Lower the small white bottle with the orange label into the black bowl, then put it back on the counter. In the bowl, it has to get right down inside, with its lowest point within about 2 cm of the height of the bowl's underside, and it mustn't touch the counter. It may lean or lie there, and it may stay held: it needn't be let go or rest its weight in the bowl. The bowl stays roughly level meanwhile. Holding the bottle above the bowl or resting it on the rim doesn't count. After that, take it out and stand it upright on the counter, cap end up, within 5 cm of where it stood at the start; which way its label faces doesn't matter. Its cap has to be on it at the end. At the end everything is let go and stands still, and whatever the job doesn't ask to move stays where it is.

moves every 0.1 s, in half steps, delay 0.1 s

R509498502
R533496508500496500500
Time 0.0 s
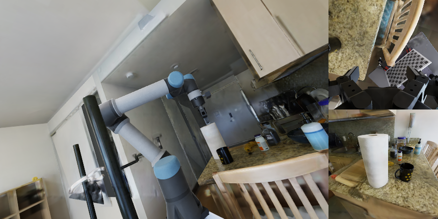C489 R564508436499600500470500405085

R569492518500492500500
R614494531500486500500
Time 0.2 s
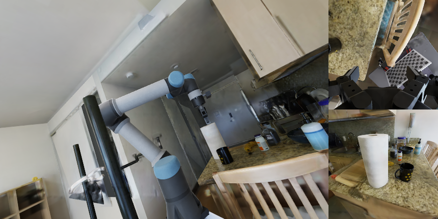C489 R566508437499600500470500405085

R660498547500480500500
R701512567500476500500
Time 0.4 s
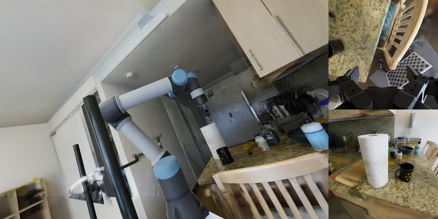C489 R571507438499600500472500404085

R734534589500472500500
R688534575500478500500
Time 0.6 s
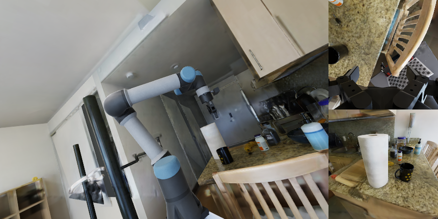C489 R583507441499600500477500403085

R700556593500476500500
R706582608500474500500
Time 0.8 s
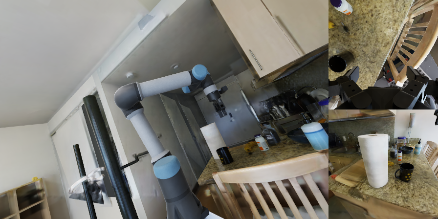C489 R596509447499600500482500402085

R720610629500472500500
R674596606500478500500
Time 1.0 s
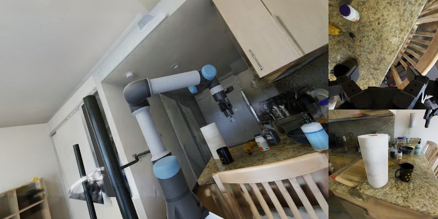C489 R608513452499600500487500401085

R668614616500478500500
R654626617500478500500
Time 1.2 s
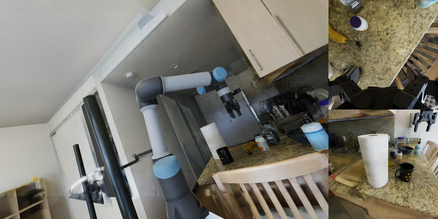C489 R620519459499600500492500400085

R645634620500478500500
R624630611500480500500
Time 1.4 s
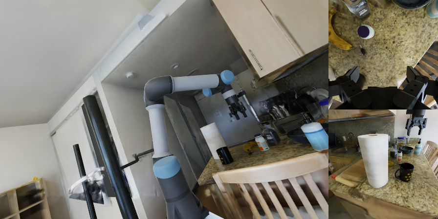C489 R630526466500600500496500400085

R593608589500486500500
R558576561500490500500
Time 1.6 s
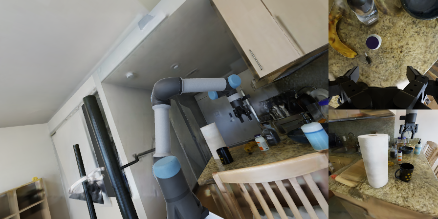C489 R638533473500600500501500400085

R533548537
R516528521
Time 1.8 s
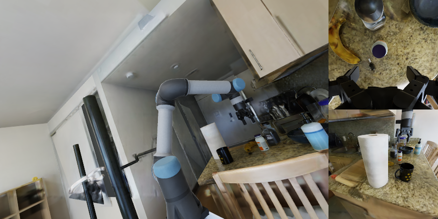C489 R642538477500600500503500400085

R507516511
R502510506
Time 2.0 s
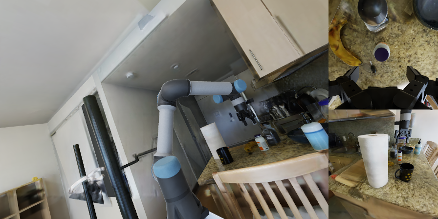C489 R643540478500600500504500400085

R501506504
hold
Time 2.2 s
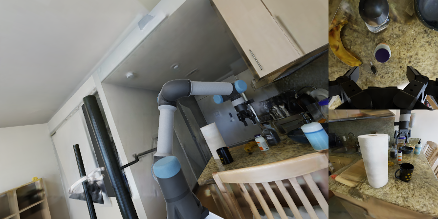C489 R644541479500600500504500400085

hold
hold
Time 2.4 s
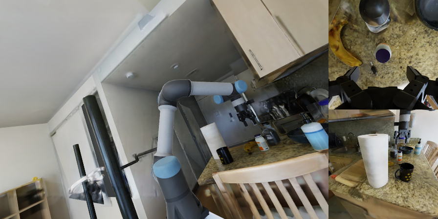C489 R644541479500600500504500400085

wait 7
R504536501500494500500
R513618501500480500500
R517700502500468500500
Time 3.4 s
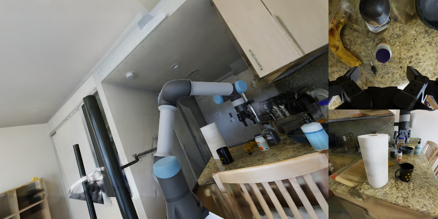C489 R644542479500600500505500400085

R513724501500464500500
R508684498498470501500
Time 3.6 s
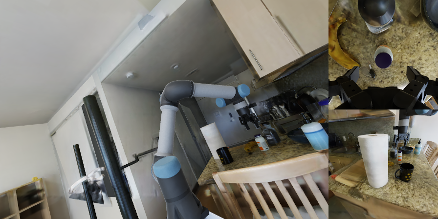C489 R645552479500600500511500401085

R501626498498480501500
R499574496498488501500
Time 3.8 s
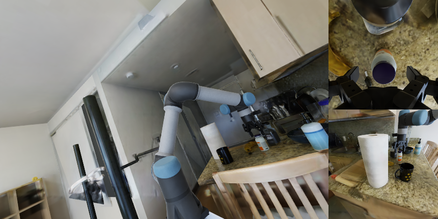C489 R646566480500600500519500402085

R497540497
R497524497
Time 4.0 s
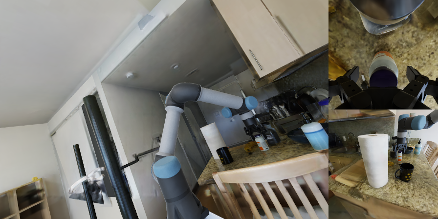C489 R646568479500600500521500402085

R498516499
R498510499
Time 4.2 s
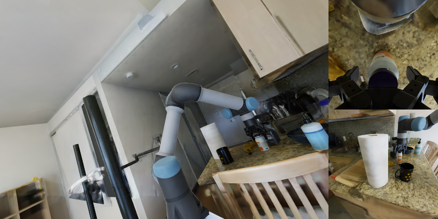C489 R646570479500600500522500402085

R498506499
hold
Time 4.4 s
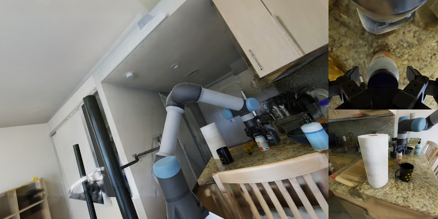C489 R646571479500600500522500402085

hold
hold
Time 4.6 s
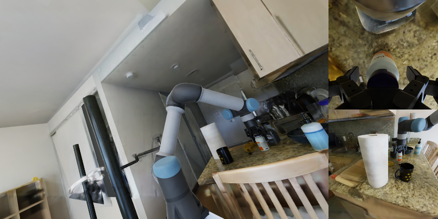C489 R646571479500600500522500402085

hold
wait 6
R502496501502500499460
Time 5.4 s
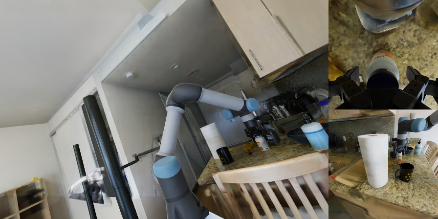C489 R645571479500600500522500402085

R502496501502500499460
R502496501502500499460
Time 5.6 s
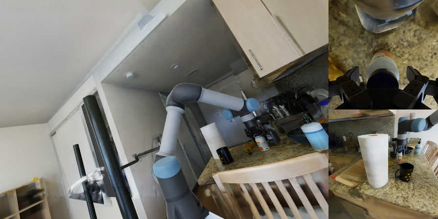C489 R645571479500600500522500402085

R502496501
R502496499500500500460
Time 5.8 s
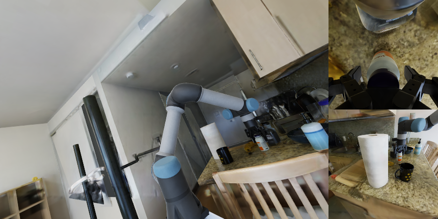C489 R645571479500600500522500402070

R502498499500500500460
R502498499500500500460
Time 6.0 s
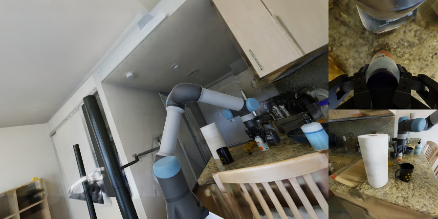C489 R645571479500600500522500402047

R502500499500500500460
R500500500500500500460
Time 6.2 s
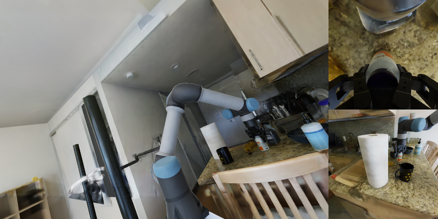C489 R645571479500600500522500402047

hold
R516482483
R555438437
R597376378
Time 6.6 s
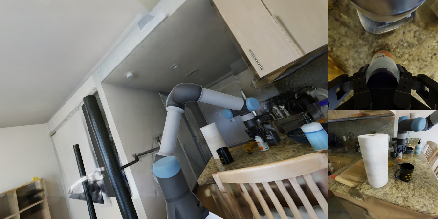C489 R646570479500600500522500402047

R627322320
R606344342
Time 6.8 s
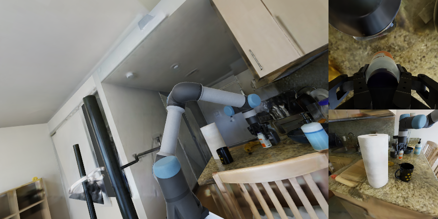C489 R651564473500600500522500402047

R597334330
R571360356
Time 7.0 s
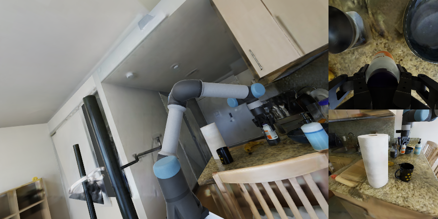C489 R659554462500600500522500402047

R548398394
R529432430
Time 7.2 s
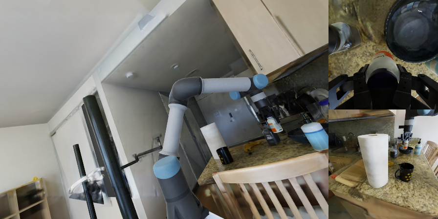C489 R664545453500600500522500402047

R515462463
R507482481
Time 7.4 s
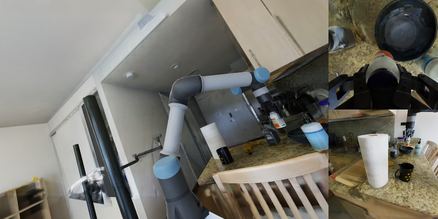C489 R666540448500600500522500402047

R502492493
R501496498
